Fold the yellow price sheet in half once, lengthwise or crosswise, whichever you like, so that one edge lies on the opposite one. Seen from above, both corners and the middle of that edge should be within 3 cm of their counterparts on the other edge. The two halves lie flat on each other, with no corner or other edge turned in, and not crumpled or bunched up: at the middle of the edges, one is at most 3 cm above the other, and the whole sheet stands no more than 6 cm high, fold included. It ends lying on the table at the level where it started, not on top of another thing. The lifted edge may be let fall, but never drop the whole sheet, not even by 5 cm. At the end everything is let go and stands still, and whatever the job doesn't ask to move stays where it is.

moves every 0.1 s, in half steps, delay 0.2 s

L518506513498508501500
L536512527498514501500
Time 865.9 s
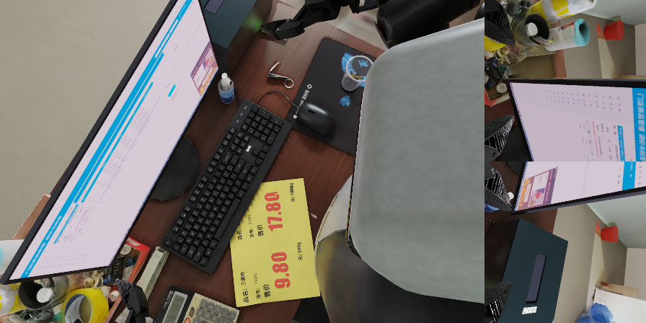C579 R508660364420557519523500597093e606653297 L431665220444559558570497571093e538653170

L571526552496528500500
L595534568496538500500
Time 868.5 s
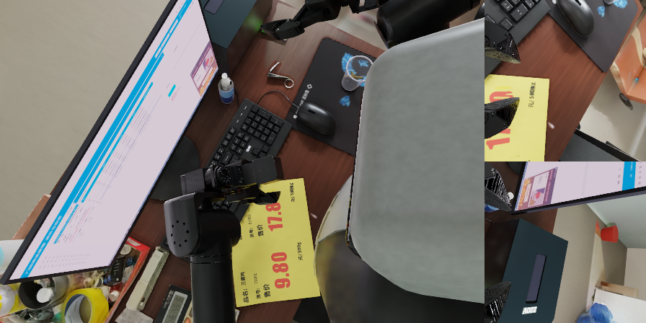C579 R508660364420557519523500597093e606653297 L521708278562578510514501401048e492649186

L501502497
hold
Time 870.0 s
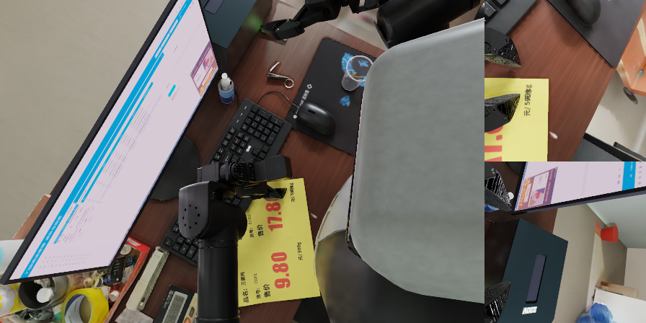C579 R508660364420557519523500597093e606653297 L527720280562578507511500401028e492650192

L499502498498500501493
L500500500500500500493
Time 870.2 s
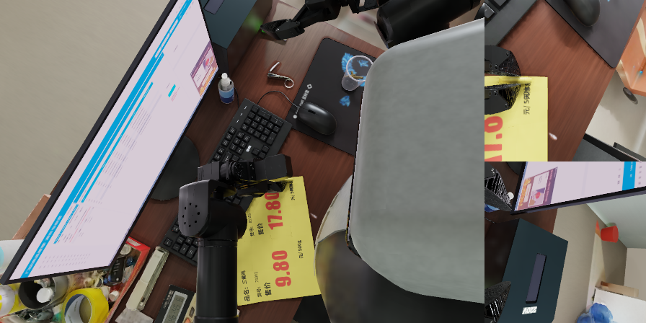C579 R508660364420557519523500597093e606653297 L527720281562578507511500401008e492649192

L500500500500500500493
hold
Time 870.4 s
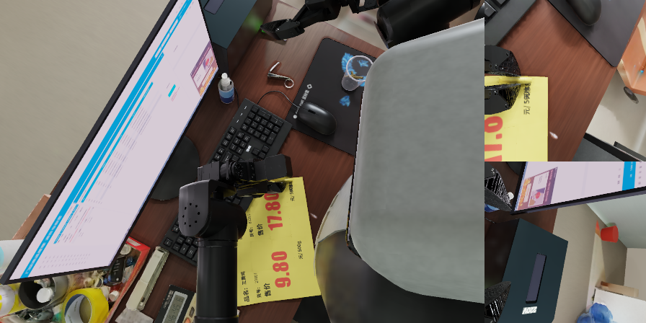C579 R508660364420557519523500597093e606653297 L527720280561579506511500401008e492649192

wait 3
L516498496500510500493
L531494491500518500493
L554494484500532500493
L567496477500540500493
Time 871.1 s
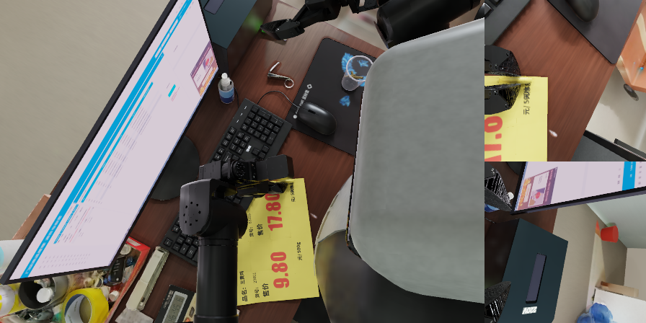C579 R508660364420557519523500597093e606653297 L528720279562579504507500400008e492649193

L570498474502544499493
L567500468500544500493
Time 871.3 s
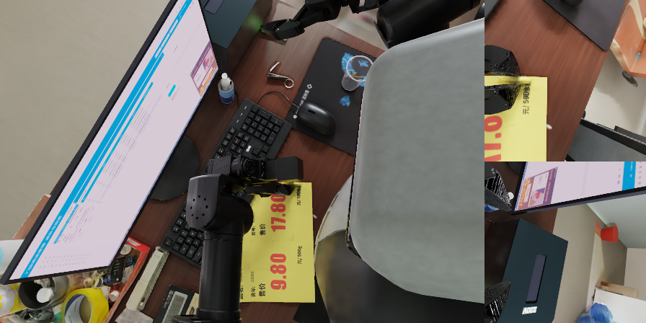C579 R508660364420557519523500597093e606653297 L534719277562579496494500400008e492649195

L562502464501544502493e491492540
L563500461500544500493e488490542
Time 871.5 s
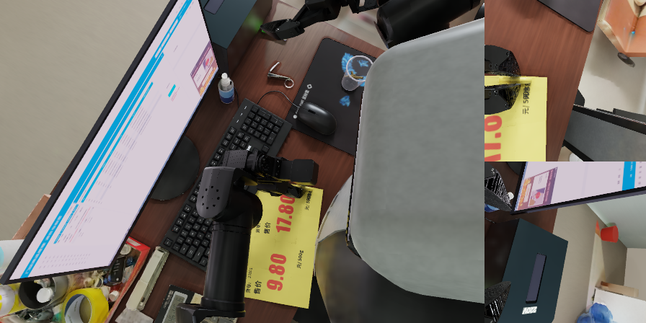C579 R508660364420557519523500597093e606653297 L539719275561578489483500402008e492650198

L543502465500536500493
L534502474500526500493
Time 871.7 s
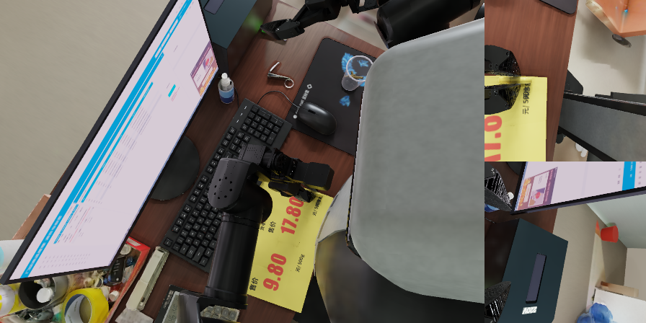C579 R508660364420557519523500597093e606653297 L547719271558579478464500407008e492649203

L515502486501512502493
L507500496e491494509
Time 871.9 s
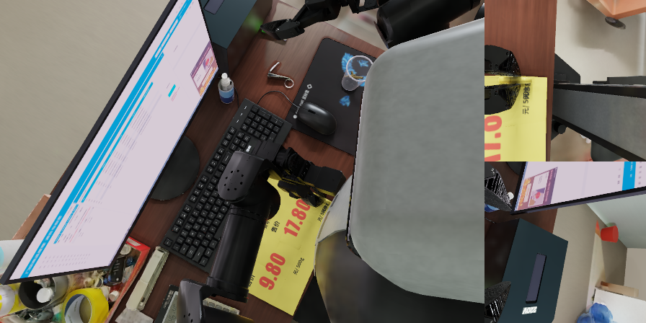C579 R508660364420557519523500597093e606653297 L552719267555578472454500411008e492648206

Le490494507
hold
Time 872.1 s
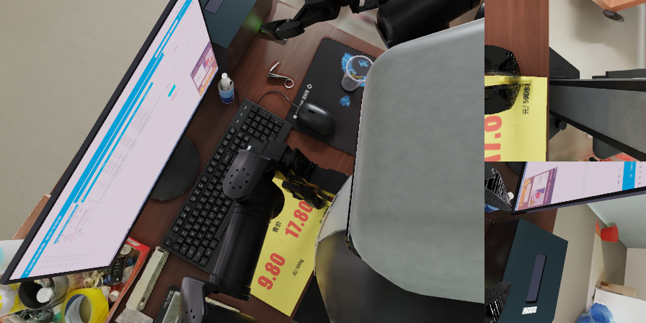C579 R508660364420557519523500597093e606653297 L553719266554579470451500413008e492649207

hold
hold
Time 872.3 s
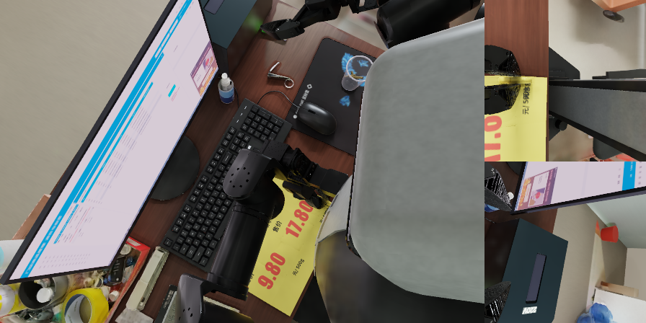C579 R508660364420557519523500597093e606653297 L553719266554579470451501413008e491648207

hold
L500500500498500501527
L500498500498500501527
L501496502500500500523
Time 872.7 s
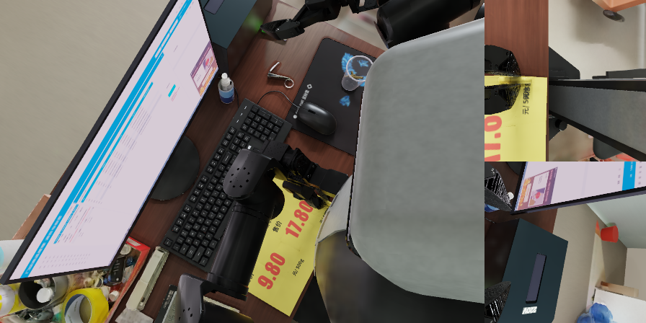C579 R508660364420557519523500597093e606653297 L553719266553579470451500413010e491648207

L501496502500502500509e480488510
L488494508500500500514e474482515
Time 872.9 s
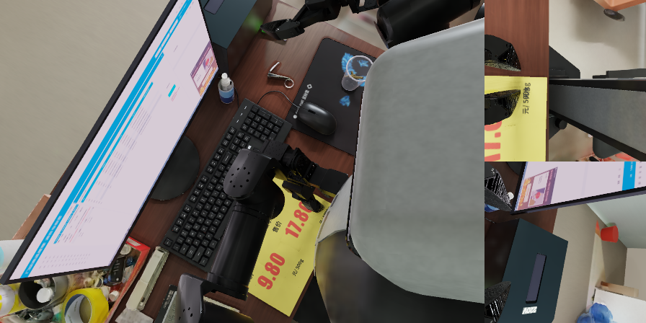C579 R508660364420557519523500597093e606653297 L553719266553579470451500413029e491648207

L471492514501502502513
L461492524502500504510
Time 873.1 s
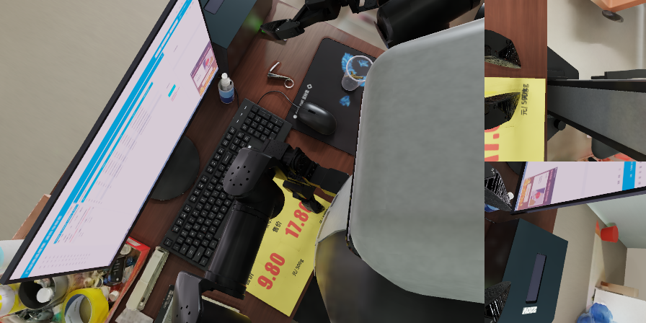C579 R508660364420557519523500597093e606653297 L553719266554579470451500413035e489647208

L453494531
L459500530
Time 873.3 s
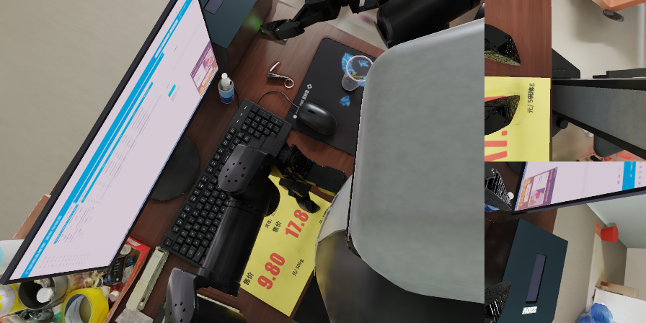C579 R508660364420557519523500597093e606653297 L551718267553579470450500413043e487645209

L467508523502498504500e481480525
L480510514e483482520
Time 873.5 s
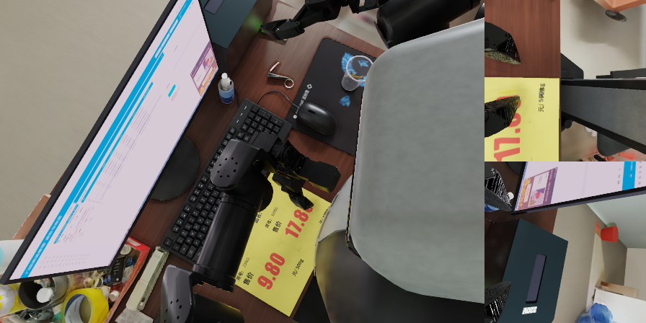C579 R508660364420557519523500597093e606653297 L546718271553580470450500413046e486644212

L485514505
L494512501
